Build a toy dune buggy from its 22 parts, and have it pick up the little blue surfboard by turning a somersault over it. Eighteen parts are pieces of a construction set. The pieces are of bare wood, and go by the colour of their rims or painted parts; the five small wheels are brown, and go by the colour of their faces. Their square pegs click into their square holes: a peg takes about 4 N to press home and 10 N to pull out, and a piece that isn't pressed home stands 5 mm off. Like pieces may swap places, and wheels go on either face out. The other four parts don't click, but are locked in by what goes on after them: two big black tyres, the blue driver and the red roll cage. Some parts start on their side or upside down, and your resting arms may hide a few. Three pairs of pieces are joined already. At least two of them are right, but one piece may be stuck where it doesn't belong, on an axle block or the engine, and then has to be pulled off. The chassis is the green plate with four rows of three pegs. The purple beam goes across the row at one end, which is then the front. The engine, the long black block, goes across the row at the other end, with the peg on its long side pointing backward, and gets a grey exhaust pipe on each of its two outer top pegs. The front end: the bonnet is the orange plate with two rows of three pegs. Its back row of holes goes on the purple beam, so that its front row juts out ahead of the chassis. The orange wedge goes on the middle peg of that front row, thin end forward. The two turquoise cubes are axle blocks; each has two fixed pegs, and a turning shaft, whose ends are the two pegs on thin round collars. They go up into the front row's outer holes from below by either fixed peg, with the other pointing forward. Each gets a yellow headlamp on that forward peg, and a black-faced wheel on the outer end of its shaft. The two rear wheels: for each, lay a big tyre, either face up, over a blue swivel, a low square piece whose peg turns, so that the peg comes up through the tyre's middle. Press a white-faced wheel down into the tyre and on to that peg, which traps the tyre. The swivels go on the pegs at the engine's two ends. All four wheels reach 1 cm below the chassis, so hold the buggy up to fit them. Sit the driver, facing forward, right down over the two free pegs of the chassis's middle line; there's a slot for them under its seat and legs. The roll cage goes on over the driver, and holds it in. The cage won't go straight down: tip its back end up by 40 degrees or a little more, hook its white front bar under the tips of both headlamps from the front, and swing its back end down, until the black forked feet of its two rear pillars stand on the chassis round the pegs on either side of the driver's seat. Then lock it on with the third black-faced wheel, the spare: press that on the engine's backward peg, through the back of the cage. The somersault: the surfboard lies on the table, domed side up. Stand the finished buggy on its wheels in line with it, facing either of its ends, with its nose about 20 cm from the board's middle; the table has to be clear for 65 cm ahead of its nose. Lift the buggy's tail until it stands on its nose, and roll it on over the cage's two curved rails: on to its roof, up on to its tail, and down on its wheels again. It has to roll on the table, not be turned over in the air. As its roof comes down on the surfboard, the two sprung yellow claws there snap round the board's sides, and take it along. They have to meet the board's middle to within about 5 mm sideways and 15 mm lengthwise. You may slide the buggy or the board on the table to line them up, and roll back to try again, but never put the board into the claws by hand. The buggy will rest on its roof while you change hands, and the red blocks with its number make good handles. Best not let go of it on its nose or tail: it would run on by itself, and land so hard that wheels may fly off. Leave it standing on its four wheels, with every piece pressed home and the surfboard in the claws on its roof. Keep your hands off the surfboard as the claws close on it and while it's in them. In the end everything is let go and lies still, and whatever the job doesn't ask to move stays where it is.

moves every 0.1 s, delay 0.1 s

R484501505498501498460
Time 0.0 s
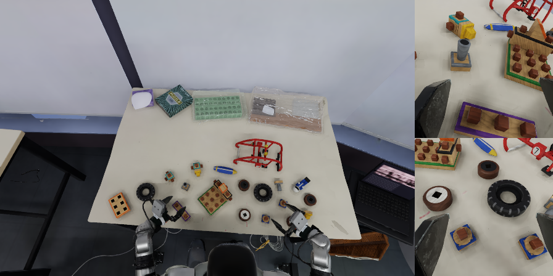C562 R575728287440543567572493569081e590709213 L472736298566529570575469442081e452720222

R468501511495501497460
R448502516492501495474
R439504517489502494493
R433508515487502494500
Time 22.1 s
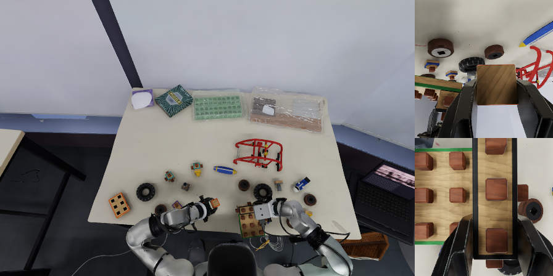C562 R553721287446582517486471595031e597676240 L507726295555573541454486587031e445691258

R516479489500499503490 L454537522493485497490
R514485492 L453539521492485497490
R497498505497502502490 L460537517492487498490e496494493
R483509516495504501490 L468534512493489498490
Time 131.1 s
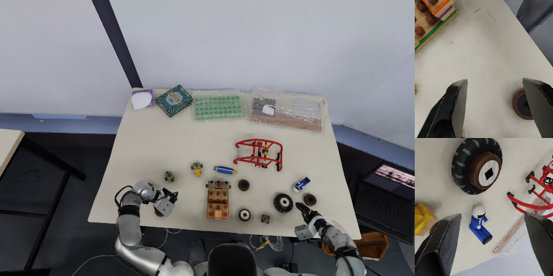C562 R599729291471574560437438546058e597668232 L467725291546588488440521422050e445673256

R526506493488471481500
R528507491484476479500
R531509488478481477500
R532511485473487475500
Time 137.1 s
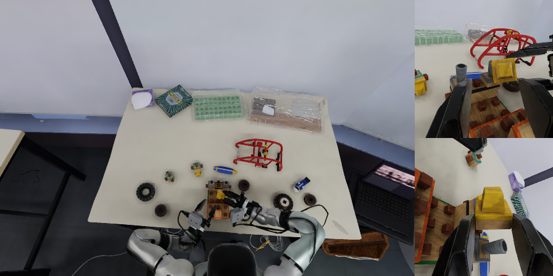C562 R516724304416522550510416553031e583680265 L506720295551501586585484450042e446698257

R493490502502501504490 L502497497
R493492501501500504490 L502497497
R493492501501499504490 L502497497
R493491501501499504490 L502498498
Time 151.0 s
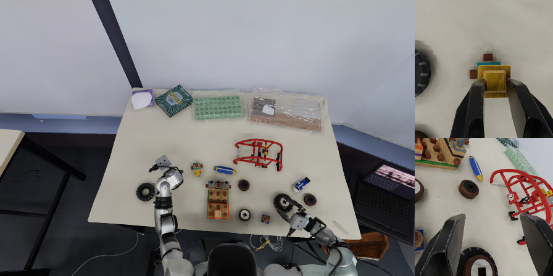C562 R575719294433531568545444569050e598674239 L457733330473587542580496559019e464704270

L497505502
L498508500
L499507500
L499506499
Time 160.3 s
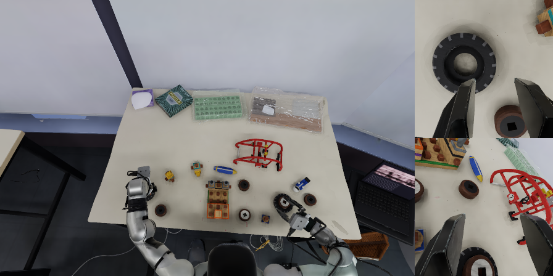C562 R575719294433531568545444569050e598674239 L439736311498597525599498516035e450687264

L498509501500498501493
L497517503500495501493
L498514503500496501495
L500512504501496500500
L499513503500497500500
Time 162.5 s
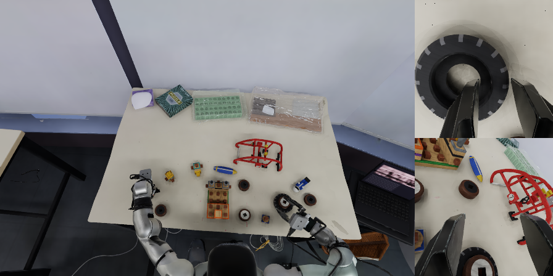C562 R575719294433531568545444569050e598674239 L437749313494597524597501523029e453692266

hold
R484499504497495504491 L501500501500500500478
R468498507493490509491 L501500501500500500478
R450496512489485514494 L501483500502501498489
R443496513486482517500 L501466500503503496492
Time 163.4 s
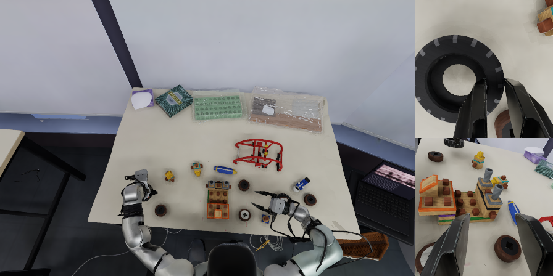C562 R543718300406518530526478594042e590682256 L441738309514593535598482509016e444689256

R440488520487482519500e469533530 L560467500526523472490
R440485521487482519500 L557464500527522472490
R448483519490485517500 L557462499527522473490
R459485517491488514500 L555461499527521473490
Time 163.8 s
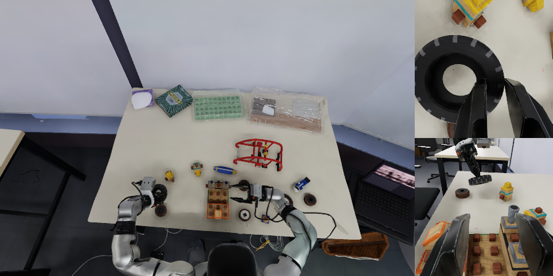C562 R523718305400502507507496600042e580692266 L457733305548576545587455482016e439690245

R474489513495494509500 L553461497527520473490
R479491509497497506500e480514504 L550462496527520473490
R491493506e493509499 L550463493526520473490
R494494502 L547466492526520475490
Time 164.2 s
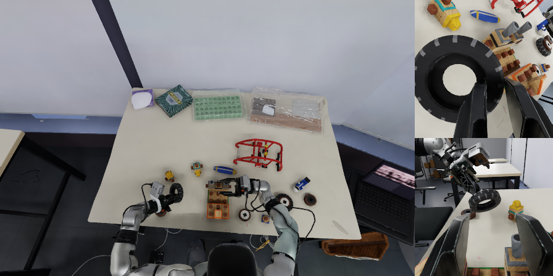C562 R514716308400491500499505600042e570698270 L476724302579542545561438450016e438694239

R497493502 L545470489524520476490
R497495501 L544473487523520476490
R498495501 L538478487519517480490
R498495501 L531482489516514483490
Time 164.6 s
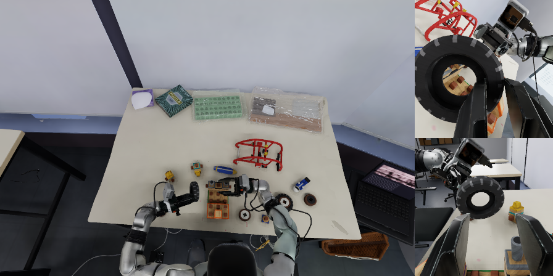C562 R513715309400491500499505600042e569699270 L492714298595503530526441424015e441704240

R498496500 L522486492512510488490
R498497500e500505498 L516489494510508490490
R499498500e500505498 L507494497505503495490
L502497498503501498490
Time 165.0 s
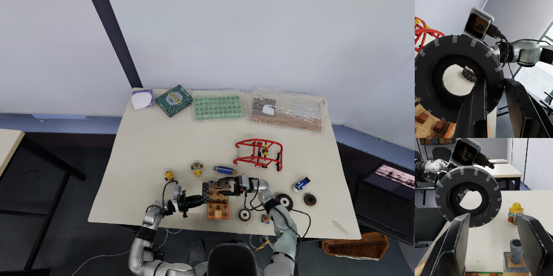C562 R513714309400491499499503600042e569700270 L501710295598484516506449414015e445710243

L499497499
L499497499
L499497499
L499497500
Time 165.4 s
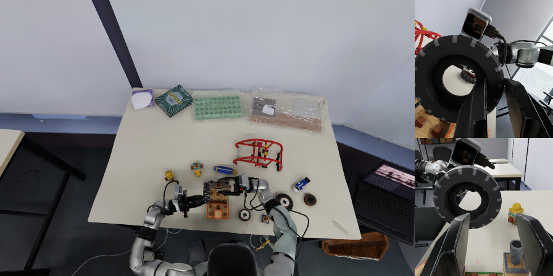C562 R513714309400491499499503600042e569700269 L501710295598485516506450414015e446710243

L499497500
L499498500
hold
hold
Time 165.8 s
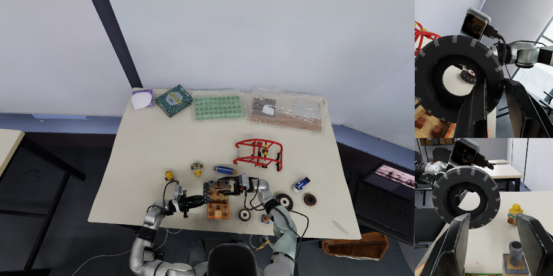C562 R513714309400491499499503600042e569700270 L501710295597484516506450413015e445710243

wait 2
R492502501500499498500
R485502503500498496500
R487502503500499496500
R490502502
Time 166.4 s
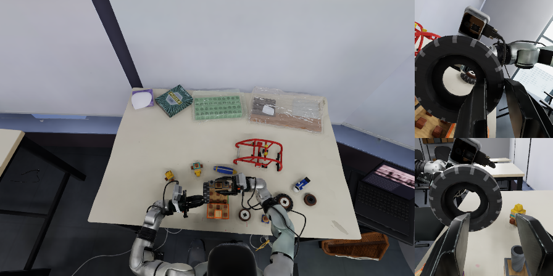C562 R509714310400493497497504600042e567700270 L501710295597484516506450413015e445710243

R490502500
R488500499
R490499498
R492499499
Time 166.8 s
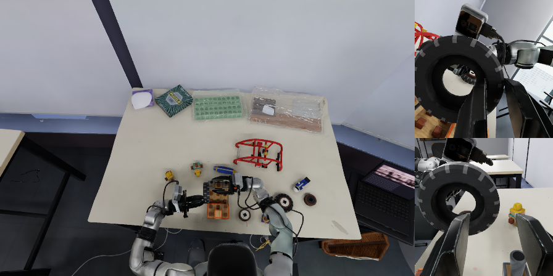C562 R506715310400494499498504600042e565700271 L501709295597484516506450413015e445710243

R491499499
R490499499
R491499499
R493500499
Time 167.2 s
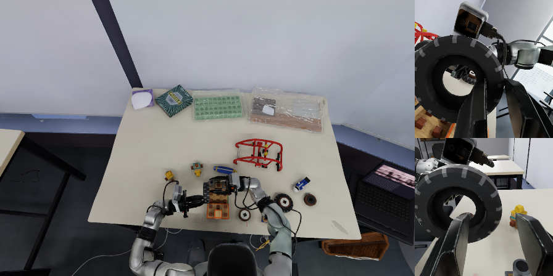C562 R503715310400494498498504600042e564700271 L501709295597484516506450413015e445710243

R496500500
R497499499
hold
hold
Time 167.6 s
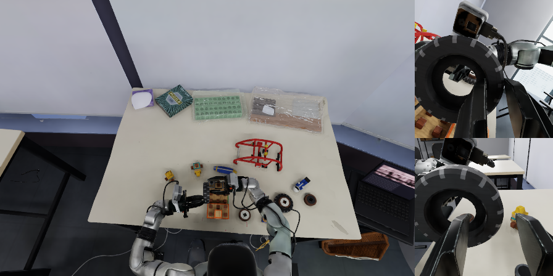C562 R502715310400494498498504600042e563700271 L501709295597484516506450413015e445710243

hold
R500500500500500500465
R500500500500500500465
R500500500500500500479
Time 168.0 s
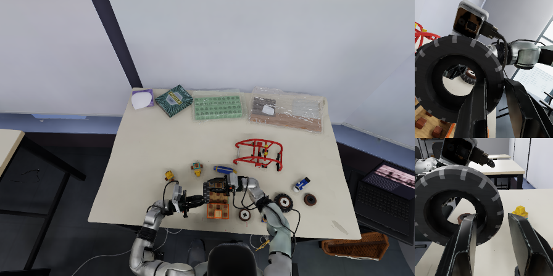C562 R502715310400494498498504600022e563700272 L501709295597484516506450413015e445710243

R500500500500499500492
R500500500500499500492
R500500499500499500492
hold
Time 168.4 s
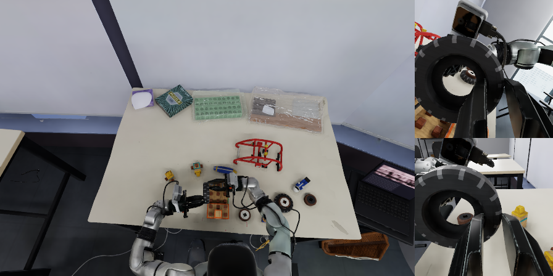C562 R502715310400495498498504600016e563700272 L501709295597484516506450413015e445710243

hold
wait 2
L500500500500500500522
L500500500500500500522
L500500501500500500516
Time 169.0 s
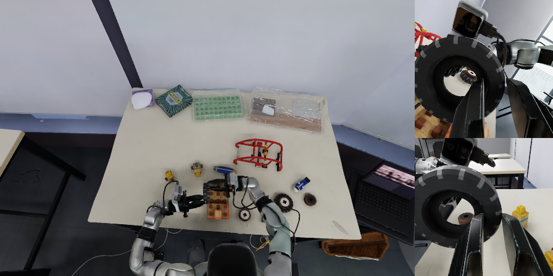C562 R502715310400495497497504600016e563700272 L501709294597484516506450413034e445710243

hold
hold
hold
hold
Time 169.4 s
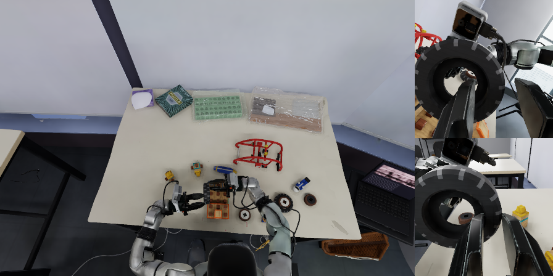C562 R502715310400495497497504600016e563700272 L501709295597484516506451413035e445709243

L484492503499498501500
L468484507499497502500
L446487506498489508500
L435496503496482512500
R515504497501500492490 L438501499496481513500
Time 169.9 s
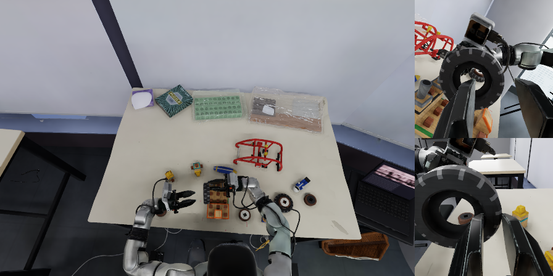C562 R502715310400495497497504600016e566698271 L485708296596495527521448417035e441703240

R530508494501500483490 L448499500499484510500
R547515488501499472490 L462498501501488508500
R550518481500496467490 L470500501501490506500
R556520481500496465490 L483498501501494504500
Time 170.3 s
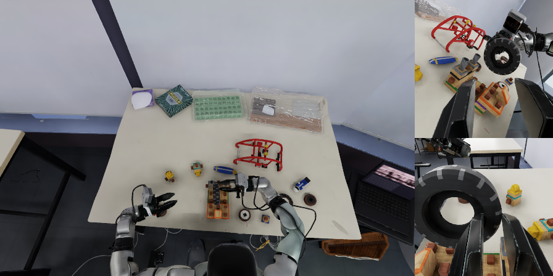C562 R518717308402521500500503600016e576690268 L470709296590506542539449423035e438696233

R558522482499497464490 L491498501501497502500
R560523483499498464490e524474480 L496498501
R563523483499498464490e521479480 L497499500
R563520485501498464490 L498499500
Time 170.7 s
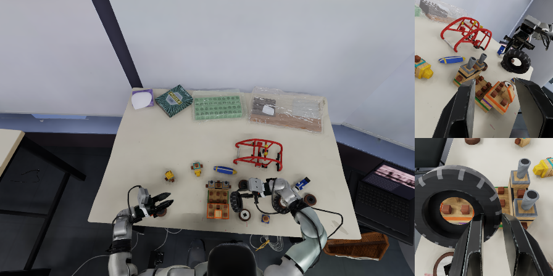C562 R536723302416555497500504600016e586679263 L468709297589507544542450424035e437695232

R564517488502498464490 L498499500
R566518487501499463490
R567520486500500463490
R569520486500500462490
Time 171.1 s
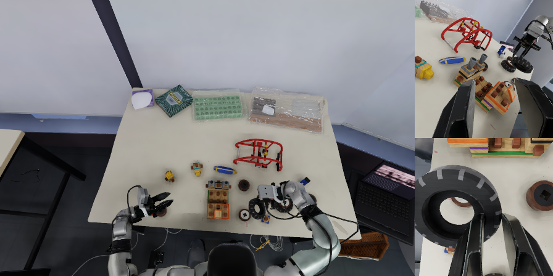C562 R560728296450587497500504600016e590672256 L468709297589507545542451424035e437695232

R569520486500499462490
R558517488500499467490
R546514491500500472490
R523512495501500481490e502504499
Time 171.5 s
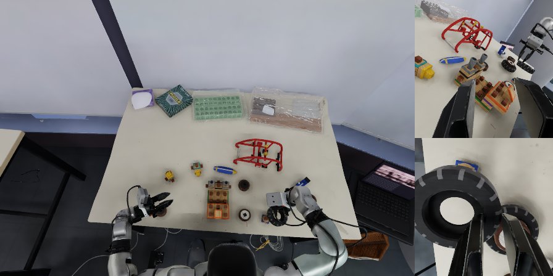C562 R579733291486599494499505600016e592670252 L468709297589507545542451424035e437695232

R507511497501501488490e500506502
R499509501502500494490
R500507505502500497490
R502505503
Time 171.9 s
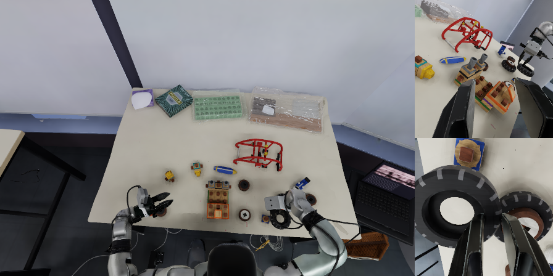C562 R579737289495600494499506600016e592671253 L468709297589507545542451424035e437695232

R503502503
R504500503
R504500503
R503500503
R503500503
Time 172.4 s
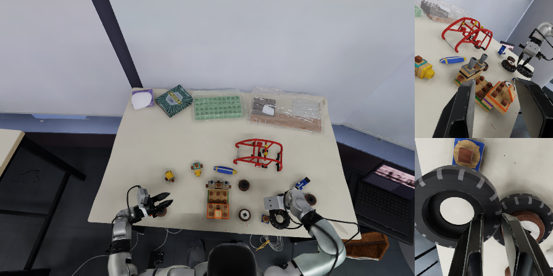C562 R580738290495600494499506600016e592671253 L468709297589507545542451424035e437695232

R503500502
R502500501
hold
hold
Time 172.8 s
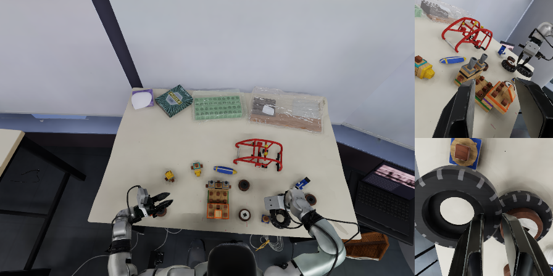C562 R580738290496600495500505600016e592671253 L468709297589507545542451424035e437695232

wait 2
R487503500502500499490
R476505500504500498490
R477505499503500498490
R478503499503500499490
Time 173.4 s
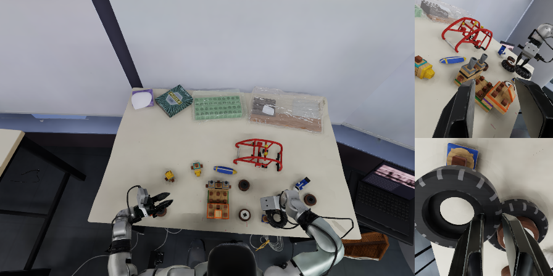C562 R576739291498600498499502600016e591672255 L468709297589507545542451424035e437695232

R480503499503501499490
R479503499503500499490
R483502499
R490502499
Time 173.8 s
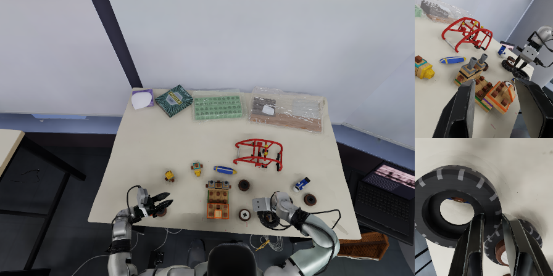C562 R569741291501600502499498600016e589672258 L468709297589507545542451424035e437695232

R495502499
R497504499
R498506498
R498507499
